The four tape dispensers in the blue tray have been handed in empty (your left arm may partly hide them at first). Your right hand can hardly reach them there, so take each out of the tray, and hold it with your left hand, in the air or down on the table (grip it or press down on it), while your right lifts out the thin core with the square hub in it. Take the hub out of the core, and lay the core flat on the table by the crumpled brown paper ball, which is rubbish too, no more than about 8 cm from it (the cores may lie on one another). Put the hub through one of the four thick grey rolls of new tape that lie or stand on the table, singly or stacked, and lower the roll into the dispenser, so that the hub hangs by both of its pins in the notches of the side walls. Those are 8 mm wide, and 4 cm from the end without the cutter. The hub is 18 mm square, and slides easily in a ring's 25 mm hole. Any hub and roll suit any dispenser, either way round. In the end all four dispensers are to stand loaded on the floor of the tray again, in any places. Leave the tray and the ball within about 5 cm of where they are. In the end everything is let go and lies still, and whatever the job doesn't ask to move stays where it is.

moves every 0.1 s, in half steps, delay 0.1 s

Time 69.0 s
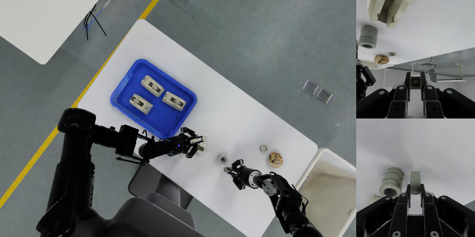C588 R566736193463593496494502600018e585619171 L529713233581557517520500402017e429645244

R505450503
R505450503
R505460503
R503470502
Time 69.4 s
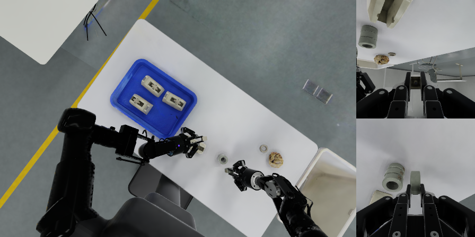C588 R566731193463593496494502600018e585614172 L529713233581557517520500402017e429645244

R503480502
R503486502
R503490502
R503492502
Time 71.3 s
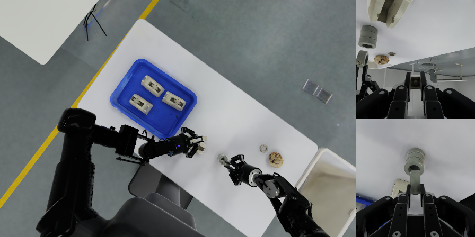C588 R558725205457589513513492599018e585610172 L529713233581557517520500402017e429645244

R415428678532592533490e486498515
R431426671526598531490e485498517
R447428655519604530490e485498517
R465436630510604527490e484498519
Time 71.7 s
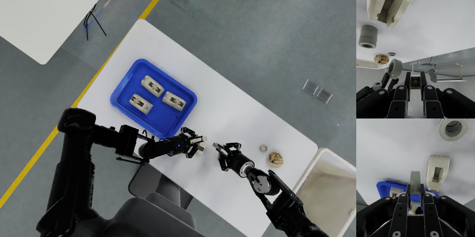C588 R548718225456581539547483587018e584610174 L529713233581557517520500402017e429645244

R477448601500604523490e484498519
R484462570490598520490e483498518
R489476538483592518490e484498516
R489488510475584515490e484498516
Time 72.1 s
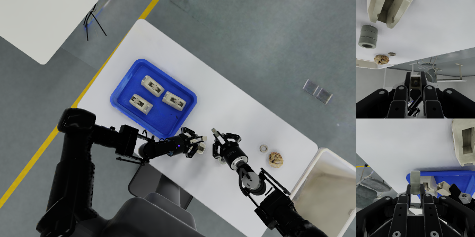C588 R544712237468576557579488560018e582610176 L529713233581557517520500402017e429645244

R489496487471574513490e485498514
R488502470469564509490e487498513
R485506459468552507490e488498512
R485508459472540504490e489498510
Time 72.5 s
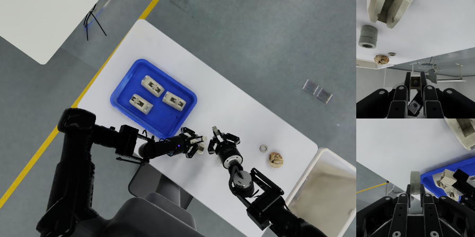C588 R543711237483580557595498531018e581610177 L529713233581557517520500402017e429645244

R485506463477528503490e490498508
R489504472485518502490e494500506
R490502482490512501490
R491502488493506500490
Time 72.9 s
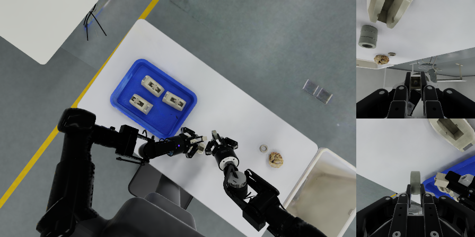C588 R542711233488584552598501522018e580610178 L529713233581557517520500402017e429645244

R492500493
R493500496
R495500497
hold
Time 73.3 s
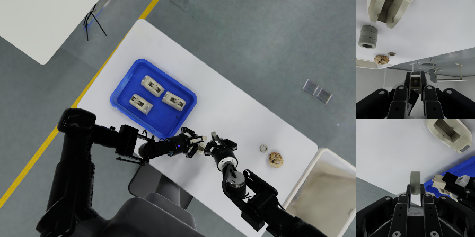C588 R541712232489586550598501519018e580610178 L529713233581557517520500402017e429645244

hold
hold
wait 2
L517500503
L532502505
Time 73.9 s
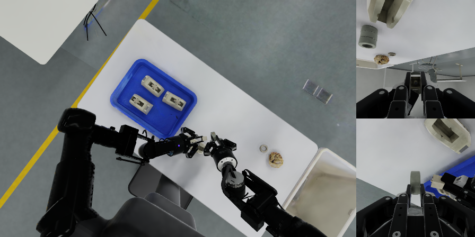C588 R541711232489586550598501520018e580610179 L529713233581557517520500402017e429645244

L535502507
L536500505
L534498506
L529496506501500498500
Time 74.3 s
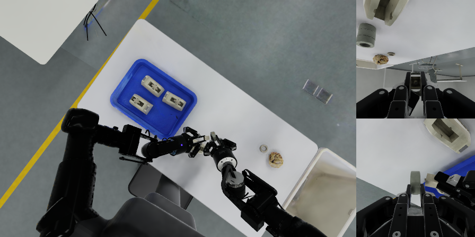C588 R540711232489586550598501520018e580610179 L532714234581557517521500402017e431646244

L526494504501500494500
L521490503504500486500e497520482
L517488503504500477500e488524477
L515490502506500466500
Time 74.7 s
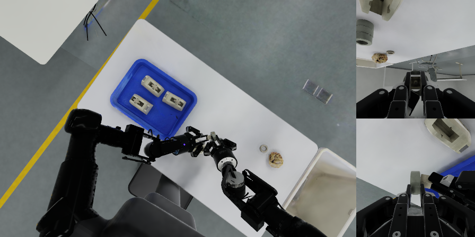C588 R541711232489586550598501520018e580610179 L535713235582554518521501402017e433647242

L513498501508500458500
L514500499509500454500
L513504498510500452500
L514504499508500463500
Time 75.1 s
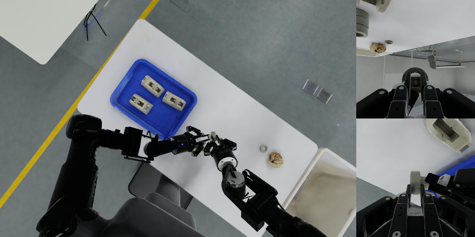C588 R541711232489586550598501520018e580609178 L536713235589542519521501402017e432651239

L515504498505500473500
L513502498503502483500
L511502497502502489500
L507502497501502494500
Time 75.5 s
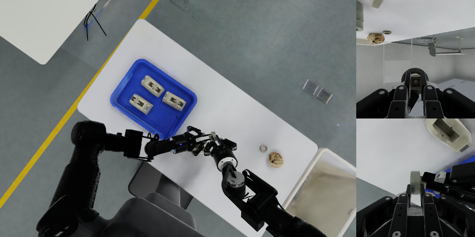C588 R541711232489586550598501520018e580609178 L538713235593531520521500402017e433655235

L504500498
hold
hold
hold
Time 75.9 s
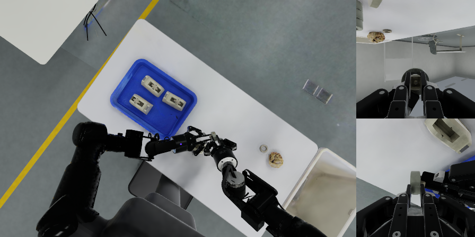C588 R541712232489586550598501520018e580609178 L538713235594529520521501402017e433655235

hold
hold
hold
hold
L501500498500500500514
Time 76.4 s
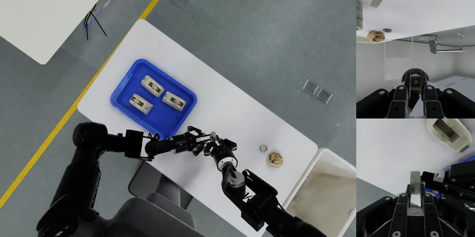C588 R541712232489586550598501520018e580609178 L538713235594529520521501402017e434655234

L501500498500500500511
L500500500500500500507
hold
hold
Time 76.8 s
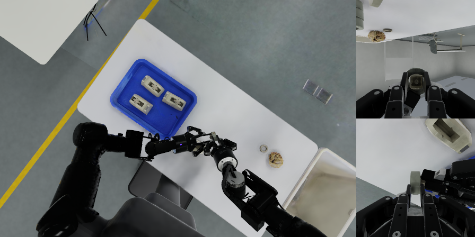C588 R541712232489586550598501520018e580609178 L538713235594528520520500402026e433655234

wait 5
L489506498498498503500
L479512497499498506500
L469516493498498508500
L471518494498500508500
L477514496499500506500
L484510495
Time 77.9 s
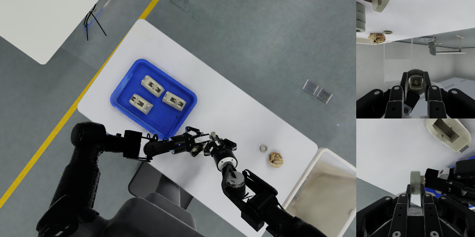C588 R541711232489586550598501520018e580609178 L536714234593530520521500402026e432655234

L489508496
L492506498501500503485
L494506499501500503485
L496504500501500503490
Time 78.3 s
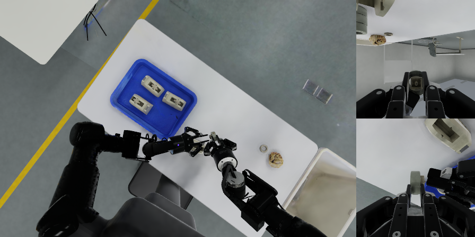C588 R541711232489586550598501520018e580609178 L535715234593531520521500402018e431655234

L498504499
hold
hold
hold
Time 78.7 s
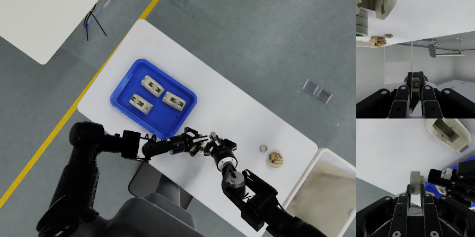C588 R541711232489586550598501520018e580609178 L534715234592532520521500402013e431655234

L511498502
L521498503
L529498506
L539498509
L532496509
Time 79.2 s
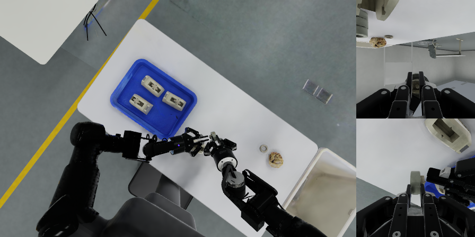C588 R541711232489586550598501520018e580609179 L536716234592533520521501402013e432655234

L525496508
L518496506
L513496505
L498494503
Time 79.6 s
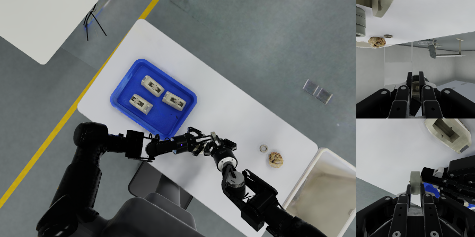C588 R541711232489586550598501520018e580609179 L538716234592533520521501402013e434656234

L486494501
Re494492506 L473494498
Re493490508 L470494496
R498502496500494500490 L462496498500504504500
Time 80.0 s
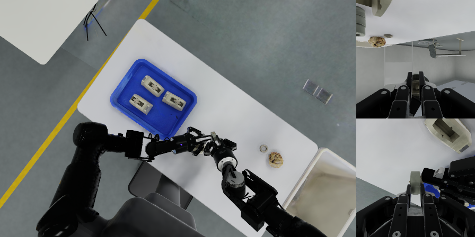C588 R541712232489586550598501520018e579609179 L537716235592533520521501402013e433655235

R495502497501488498490 L456496500501508510500
R492504493502484497490 L451496501502512515500
R489506491503480495490 L450496503502514520500
R488508488503478495490 L448494506503516523500e472444546
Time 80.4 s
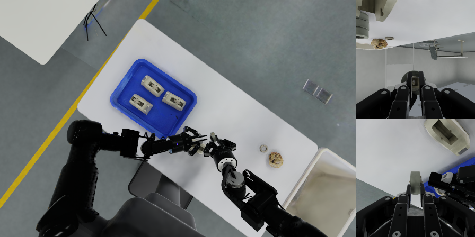C588 R540712231487586550597501524018e579609179 L532715234592536518518502402013e429652237

R487510487503476495490 L448494506502516524500e474440547
R487510487501476494490 L447494508502516524500
R487510487501476494490 L447494508502516524500
R485510486501474494490 L445494507504516525500
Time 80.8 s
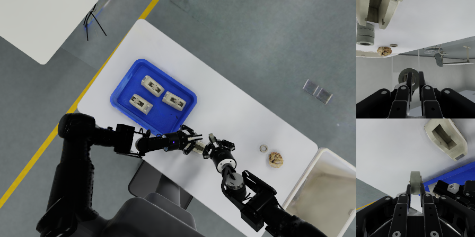C588 R539713230485586549595499531018e578608180 L527715235589543513512504401013e427647241

R486510485501474494490 L445496507503518527500
R486512485501472494490 L445496507503518527500
R488510486501474494490 L448496506504516525500
R484512484502470492490e502510497 L449502504502520532500
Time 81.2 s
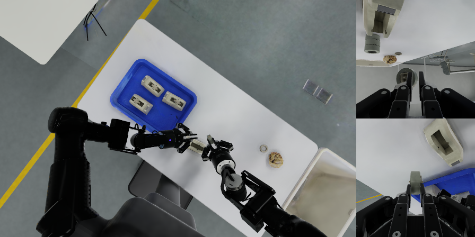C588 R538715228481586548591497541018e577608180 L521715236584553507504506400013e424640246

R482514483502466492490e502510497 L448508502504524537500
R484512484502470492490 L456508500503522534500
R483518478502468492490 L458516496504526540500
R483520474501464491490 L458522492506530545500
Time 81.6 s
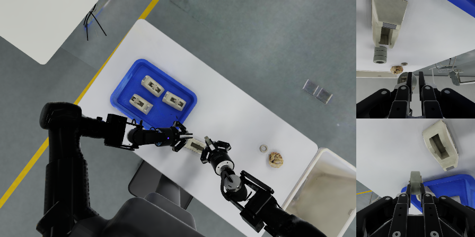C588 R536716227478586547586494551018e577609181 L517716236578563502496508400013e423635249

R480524472502460489490 L458528489507534551500
R476524470502456489490 L456530488507536555500
R482520475501464491490e501514498 L467524490504530544500
R481518477502464492490e502514497 L468524488504530544500
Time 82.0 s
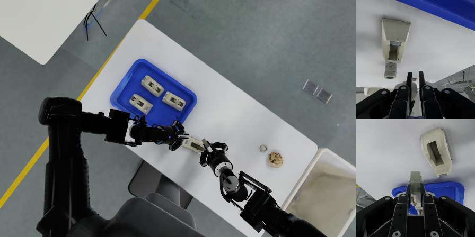C588 R534718224474586543576490564018e576610181 L512719235563578494481508402012e427630252

R483518478502464492490 L468524491504528544500
R484516479502468492490 L472522493504526540500
R486516480502470492490 L472522493504526540500
R485518477501470491490 L472522493505524538500
